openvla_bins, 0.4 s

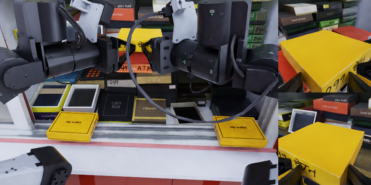R 38 -106 490, -52 -35 78, 86 -27 44, 53. L -40 -108 497, 67 -30 68, 74 33 -58, 53. Camera 504, 0 -85 -53

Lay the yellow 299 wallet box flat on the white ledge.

132 150 95 106 131 121 134 134 150 96 107 120 138 133
